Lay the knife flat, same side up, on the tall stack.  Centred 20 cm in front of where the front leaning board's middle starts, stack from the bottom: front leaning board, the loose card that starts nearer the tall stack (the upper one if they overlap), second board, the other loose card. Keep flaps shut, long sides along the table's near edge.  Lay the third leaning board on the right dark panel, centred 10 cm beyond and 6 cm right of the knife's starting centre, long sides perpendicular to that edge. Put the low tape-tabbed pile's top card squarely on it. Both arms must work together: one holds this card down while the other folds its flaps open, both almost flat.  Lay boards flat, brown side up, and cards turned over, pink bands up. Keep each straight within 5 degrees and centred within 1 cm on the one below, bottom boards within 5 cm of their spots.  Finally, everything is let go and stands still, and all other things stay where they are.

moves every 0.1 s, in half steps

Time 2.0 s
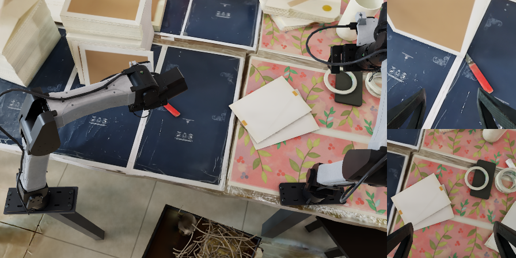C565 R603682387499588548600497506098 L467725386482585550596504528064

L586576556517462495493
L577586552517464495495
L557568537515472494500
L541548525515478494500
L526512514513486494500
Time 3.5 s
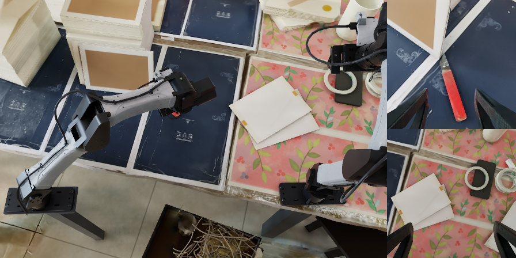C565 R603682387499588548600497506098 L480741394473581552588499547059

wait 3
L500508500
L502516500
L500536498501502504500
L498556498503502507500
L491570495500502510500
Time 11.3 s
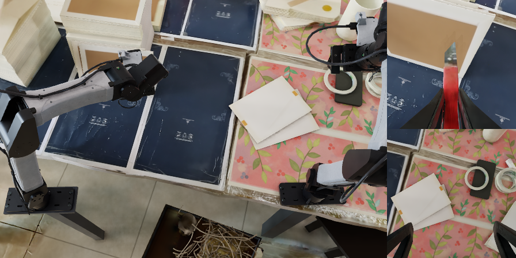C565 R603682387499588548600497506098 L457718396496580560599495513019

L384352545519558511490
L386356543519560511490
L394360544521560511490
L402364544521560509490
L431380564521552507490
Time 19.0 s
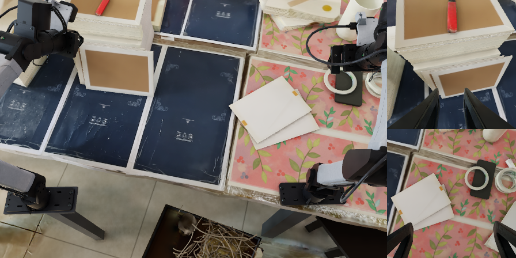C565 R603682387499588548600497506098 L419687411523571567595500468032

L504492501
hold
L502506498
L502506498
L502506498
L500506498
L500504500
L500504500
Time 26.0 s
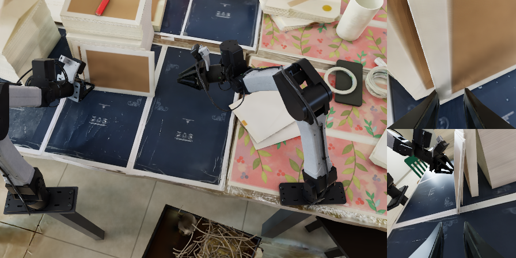C565 R489732407403524501511541591027 L412750412548568555584482449032

L526502490500508500500
L526502490500508500500
L516502490
L509502491
L498498484
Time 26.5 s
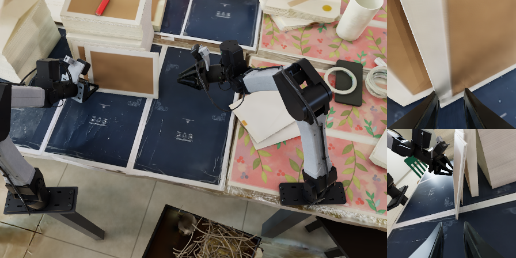C565 R489732407403524501511541591027 L415750411550568554582482446032

L491494476
L494480463496502499500
L496466449496502501500
L520438436493500505510
L539422429491498509510
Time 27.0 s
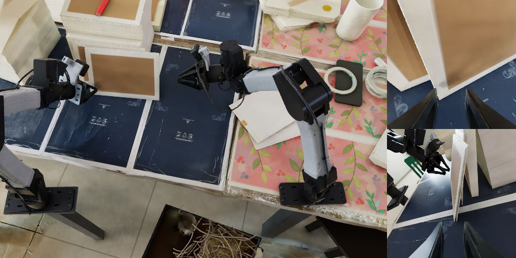C565 R489732407403524501511541591027 L417744404549572549582481446039

L553406417492496511516
L547392420496490514512
L531384418502484514516
L515384415504482515511
L492394406506480513515
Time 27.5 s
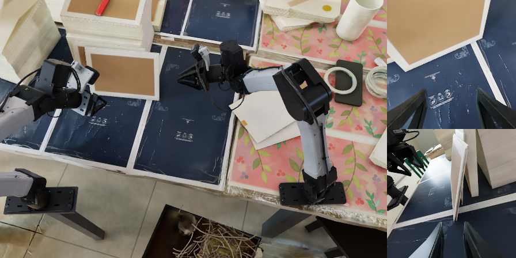C565 R489732407403524501511541591027 L428724381541581542583485446065

L481400402508480513511
L461410397512480512515
L447414399515480510511
L429426406515478508514
L420434415515480506510
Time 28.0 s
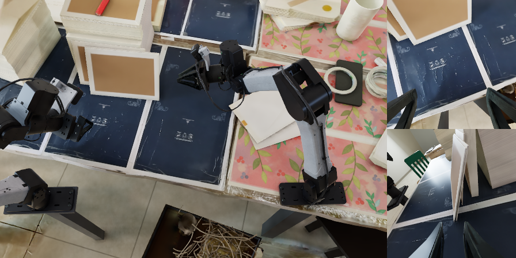C565 R489732407403524501511541591027 L421708356532583546586495450089

L428454440516480504508
L443466463514484502500
L464484486510486504500
L476492496506490503500
L484496502504492501500
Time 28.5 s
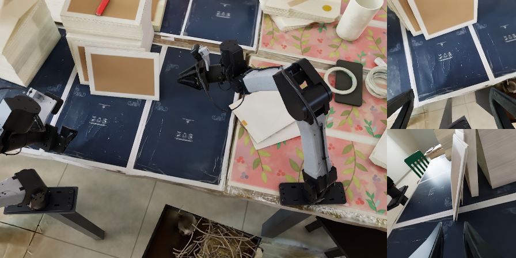C565 R489732407403524501511541591027 L414702349529580553589498454095

L484496500504494501500
L486498500
L486498500
L490500498
L494500499
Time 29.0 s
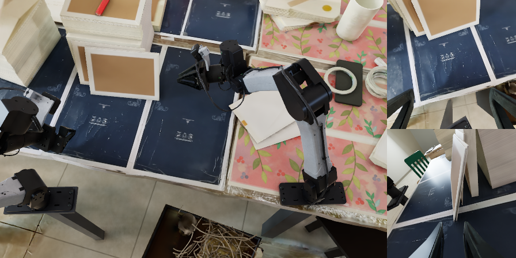C565 R489732407403524501511541591027 L412702349528579555590499456095

L496502499
hold
hold
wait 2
R488504502
R477508505498500500500
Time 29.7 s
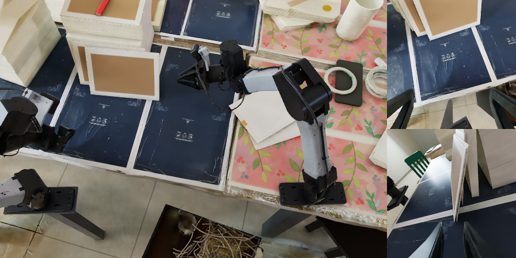C565 R488732406403524501511541591027 L412702349527579555590499456095

R452516511494498499500
R430524522492500501500
R434526522492500501500
R449524518490502498500
R471512518494504499500
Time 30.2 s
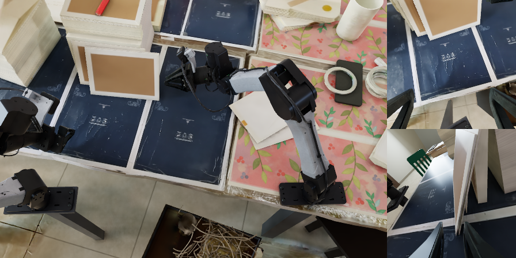C565 R478736407403524497508543590027 L412702349527579555590499456095

R485502518496504499500
R491502517
R494504515
R494506515
R494506513
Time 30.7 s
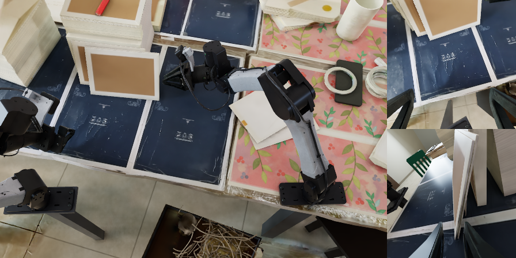C565 R477736408403524497508543590027 L412702349527579555590499456095

R496506512
R499502508
R499500506
hold
hold
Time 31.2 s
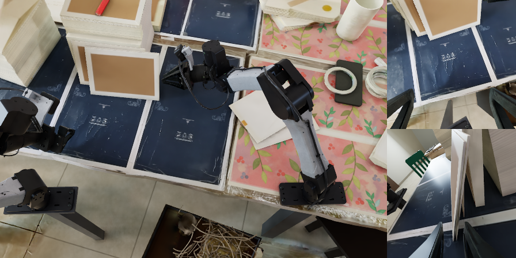C565 R476736409403524498509544589027 L412702349527579555590499456095

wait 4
R498500502
R494502501
R482504501
R471504502
R466506499
R462504494
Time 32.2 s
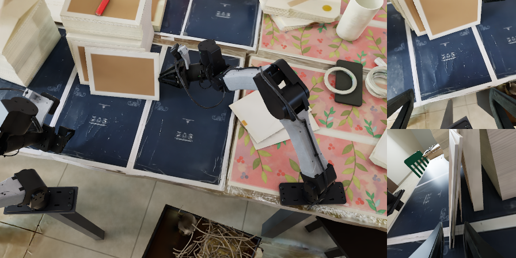C565 R472737410403524499510544589027 L412702349527579555590499456095

R471504493
R481502493
R489502494498500500488
R493500495498500500488
R493500493498500500494
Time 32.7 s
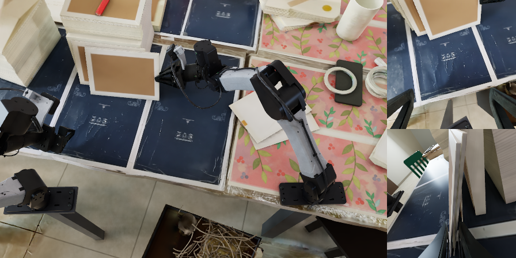C565 R470737410403524499510545589015 L412702349527579555590499456095

R493500493
R493500493
R495500493
R497500495500498502492
R500500500502500502492
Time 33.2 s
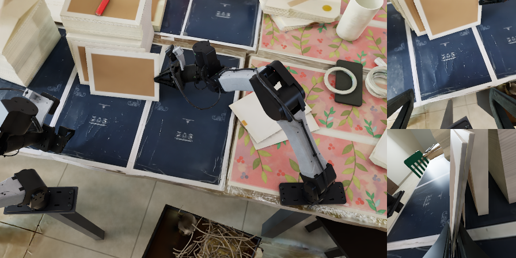C565 R469738410403524498510545589008 L412702349527579555590499456095

hold
hold
hold
hold
R502500498500500500494
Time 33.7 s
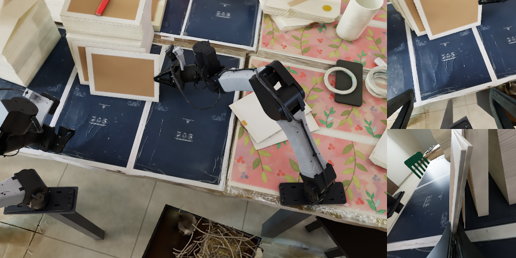C565 R469737409403523498509545589005 L412702349527579555590499456095

R502502498500500498494
R502504500
R502504500
R502504500
R502504500
R502504500
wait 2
R502502500502500500514
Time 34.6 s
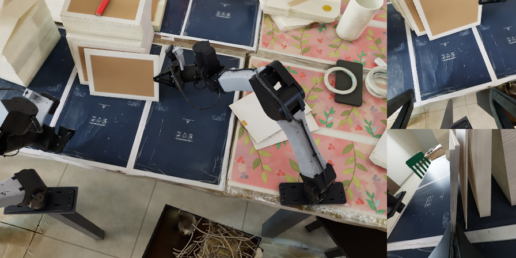C565 R469737409403523498509545589005 L412702349527579555590499456095

hold
hold
R500498498498498502491
R501498496496498501491
R501498496
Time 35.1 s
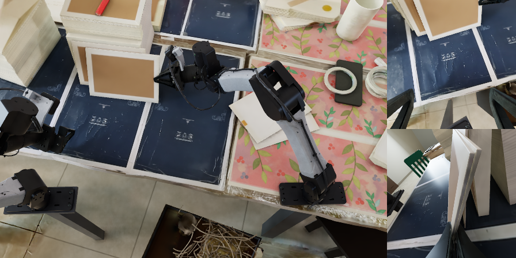C565 R469738409403524498509543590007 L412702349527579555590499456095

hold
hold
hold
R502500500498500500508
R504500501498500500508
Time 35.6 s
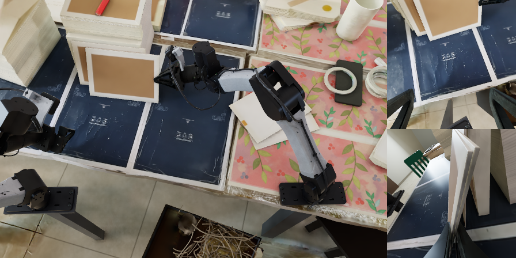C565 R469738409403524498509544589011 L412702349527579555590499456095

R512498500500500502508
R518496499
R527492496
R533482499
R532468501
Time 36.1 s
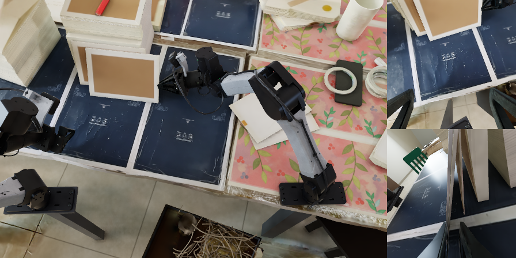C565 R473744407404527497511547587016 L412702349527579555590499456095

R526454500505500505500
R514446504507498507500
R499442504509498507500
R495446505509498507500
R495448505509498507500
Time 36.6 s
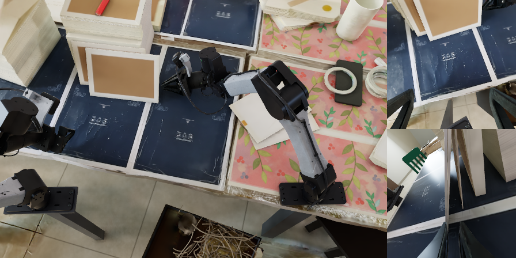C565 R475744407404527498512548587016 L412702349527579555590499456095

R495448505509498507500
R495448505509498507500
R495448505509498507500
R495448505509498507500
R495454505509498507500
R495466503507498505500
R495482503503498505500
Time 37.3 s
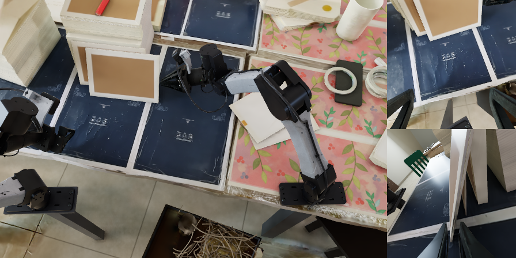C565 R474738407403525499510546588016 L412702349527579555590499456095

R497490504
R498494502
hold
hold
hold
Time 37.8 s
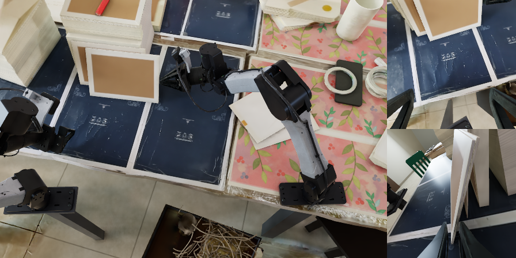C565 R474737407403524498509545589016 L412702349527579555590499456095

hold
R500504502
R502504502
R502504500
R502506500
R502506500
R500506500
R500506500
R498506502
R496506501
R492506501
R490508500
R488510500
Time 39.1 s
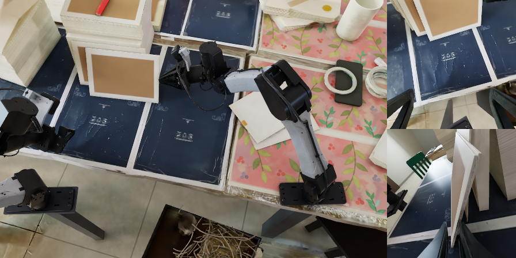C565 R473735408403522498508544590016 L412702349527579555590499456095

R486514498
R484518498
R484524498495500495500
R486528498495500493500
R486532496495500493500
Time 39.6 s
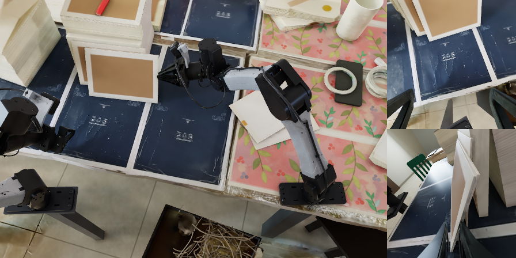C565 R472732409402521498508543590016 L412702349527579555590499456095

R489538494495500493500
R489538494495500495500
R491540493495500493500
R491540493495500493500
R491538493495500493500
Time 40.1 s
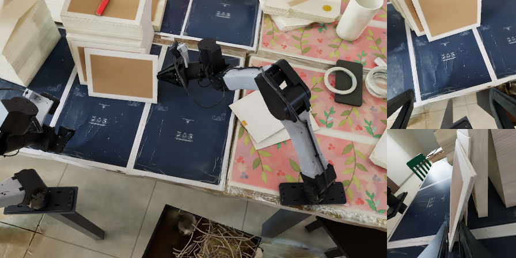C565 R472734410402522498508544590016 L412702349527579555590499456095

R491534491495500495500
R493520493
R495508495
hold
hold
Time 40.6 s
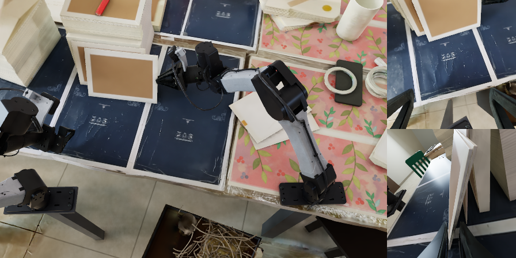C565 R471737408403524498509545589016 L412702349527579555590499456095

hold
R506498499
R510500500
R519504497498502500500
R527506496
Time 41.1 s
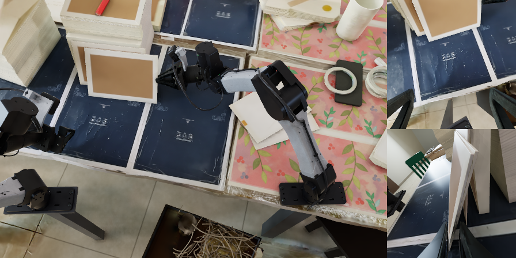C565 R471737408403523498509544589016 L412702349527579555590499456095

R527518494488506496500
R523518493484508498500
R519516497482510499500
R518518499480510497500
R512518500484508498500
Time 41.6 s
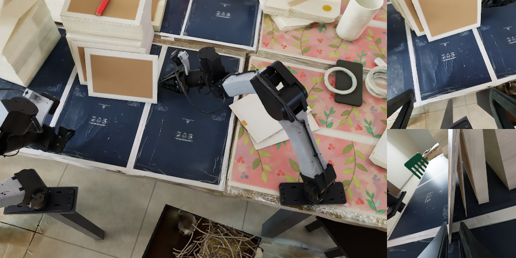C565 R473741407403523500512550586016 L412702349527579555590499456095

R508514501488506498500
R504514501490506496500
R502518500492504497500
R500516500494502497500
R498514498
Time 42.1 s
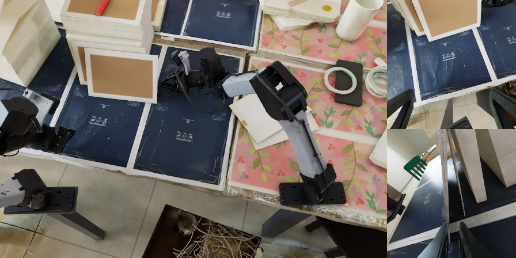C565 R473742408403524501514553583016 L412702349527579555590499456095

R498508498
R498504498
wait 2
R496502499
R492500499
R488498498
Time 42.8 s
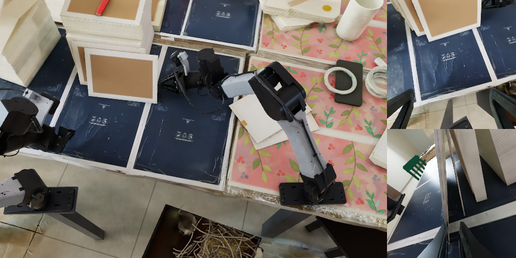C565 R472742407403524501515554583016 L412702349527579555590499456095

R484498498
R486498500
R488500500
R494500501
hold
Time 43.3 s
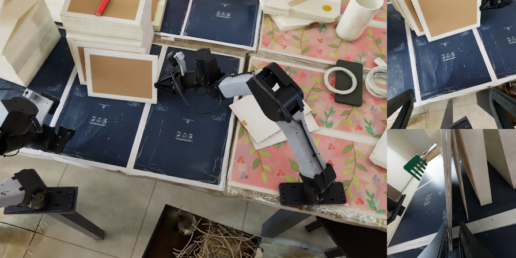C565 R469742407403524501514554583016 L412702349527579555590499456095

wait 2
R506500501
R512500500
R520500499
R529502498
R535504499
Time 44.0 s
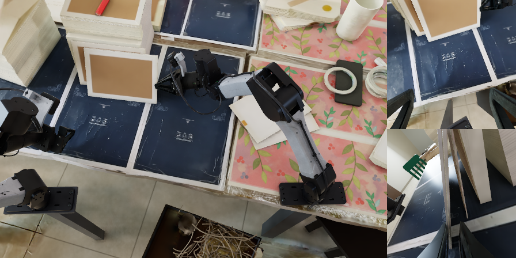C565 R470743406403525501515555582017 L412702349527579555590499456095

R535498499
R526488504
R519484507
R513484508
R509484509
R505482509
R500482510
R496482512
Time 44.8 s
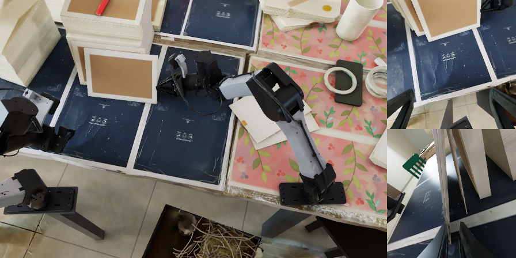C565 R470744406403525500515555582017 L412702349527579555590499456095

R492484511
R493490509
R491498507
R489502504
R488502500
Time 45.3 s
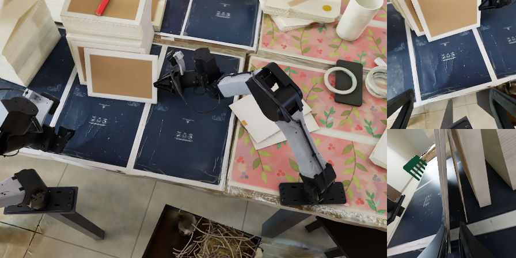C565 R468742408403524501514554583017 L412702349527579555590499456095

R492500499
hold
hold
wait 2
L508506511496500499496
L517514523
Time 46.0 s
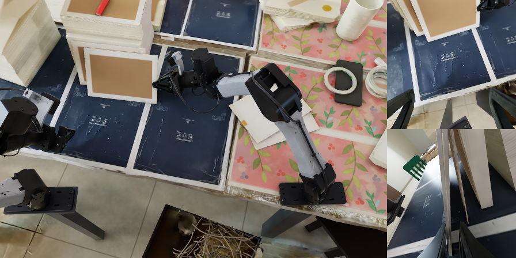C565 R468742407403524501514554583017 L413702350528579555590498456093

R502500498500500500511 L532534554490502498485
R504498499500500500511 L539556577484504500487
R513498496500500500508 L532576596480508497480
R523498495 L525586599481514493485
R536496491 L505588598484518487480
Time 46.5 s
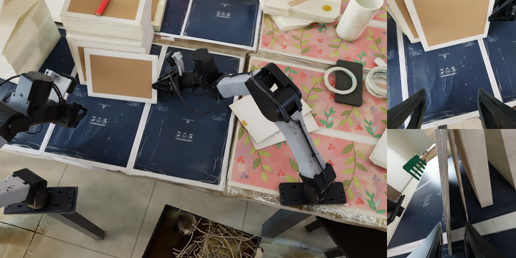C565 R468743407403525501515555582029 L418713370529581550592491461062

R544492491 L492588594488520484486
R548468489 L473590585493520481480
R552442494509496507500 L461584579499520478485
R549422495512494512500 L462578563503518480486
R548420491512492512500 L468572550505518483492
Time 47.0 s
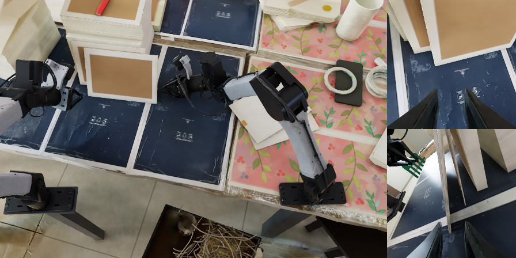C565 R475744405404527501516557581029 L409732390540578548589480459033

R540436488511492510500 L488560537504516486495
R532446487511492508500 L501552533501512492500
R524456490509494505500 L512548530499510494500
R519460493509494505500 L511548532499506496500
R519462495509496505500 L511548532
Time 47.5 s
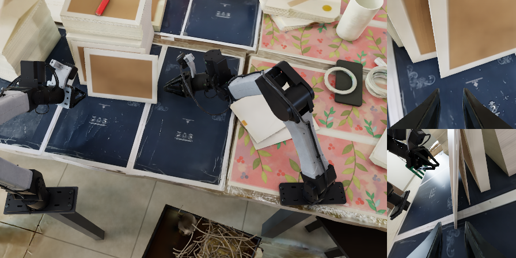C565 R478741404403525499514556582029 L409742398545576547586477455030

R519464495507496505500 L511544532
R519464497507496505500 L510534526
R519464497507496505500 L511522522
R514468500507498505500 L507506517
R509480497 L504498515
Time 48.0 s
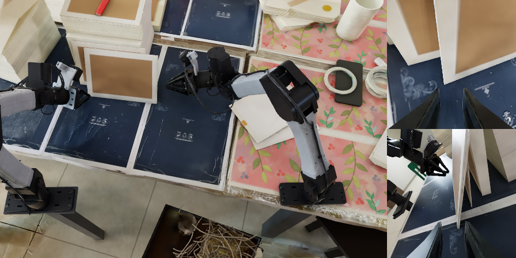C565 R480736404403523499512554584029 L410749401545577545586476455030

R503494496 L504492515
L504492515
L504492515
L504492515
L504492515
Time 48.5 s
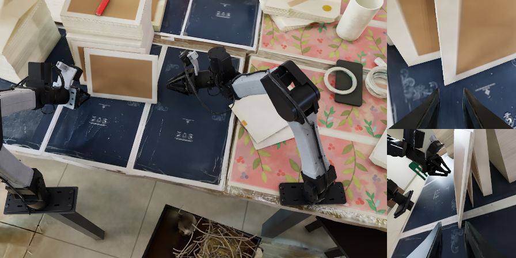C565 R480736403403523498511553584029 L410749402545577545586476455030

L504492511
L503494507
L502498502
hold
hold
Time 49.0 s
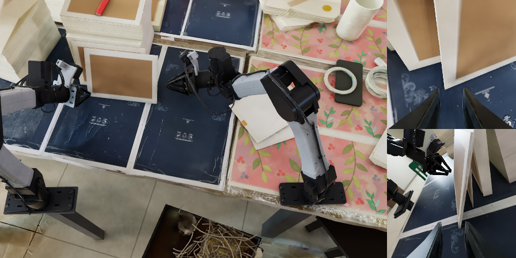C565 R480736403403523498511553584029 L410748403546576546585476454030

hold
L502500502
hold
L503504505
L505506507
L507508509
L507508509
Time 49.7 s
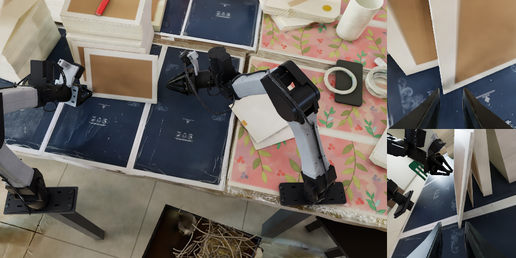C565 R480736403403523498511553584029 L411749404547575546585475454030

L505506507
L501504504
L499502504
L495502503
L496502501
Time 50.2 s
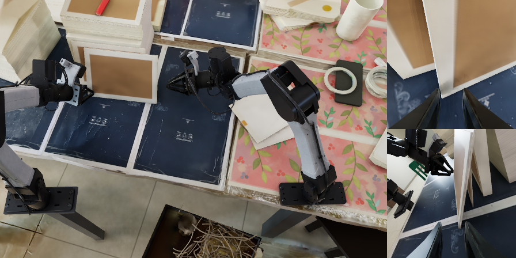C565 R480736403403523498511553584029 L412750405547575546585475453030

L496504501
L496502501
L496504501
L496502501
hold
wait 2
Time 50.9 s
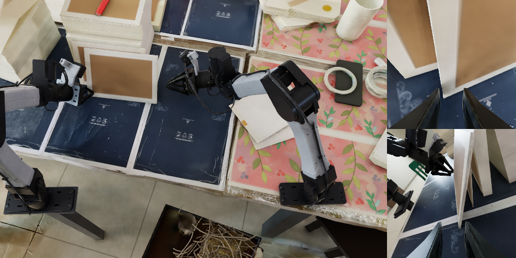C565 R480736403403523498511553584029 L412750405546576546585476454030

hold
hold
L502500498
hold
L502500498
L503498496
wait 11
L501498496
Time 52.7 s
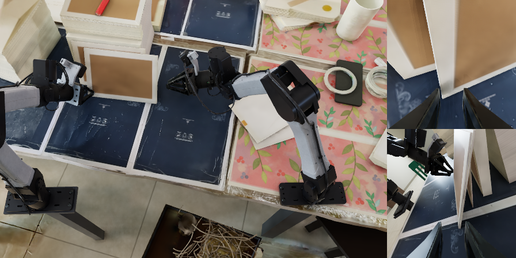C565 R480736403403523498511553584029 L412749405546576546585476454030

L503502496
L507502493500502500500
L511504492498504502500
L513504492
L517504493500506500500
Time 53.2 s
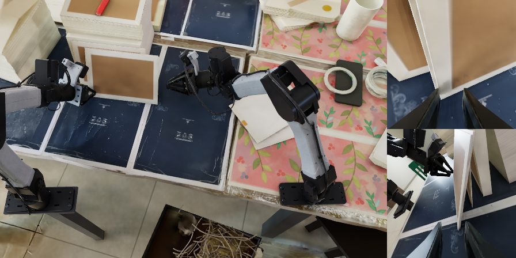C565 R480736403403523498511553584029 L414749404547576546585477452030

L518504491500506500500
L518504491498506500500
L518504491498506500500
L518504491498506500500
L513504492
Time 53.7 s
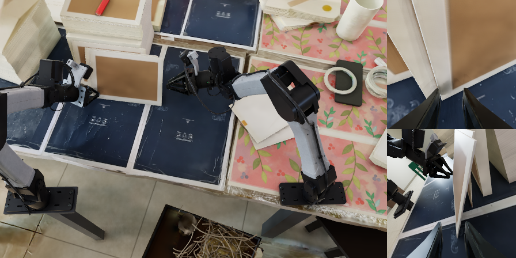C565 R480736403403523498511553584029 L418749403548576544583477449030

L511504494
L505504495
L503504494
L501504496
L501504496
L501504496
L501504496
L501504496
L501502496
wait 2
R500506502498500502500 L499498494
R501512504495500503500 L495494491
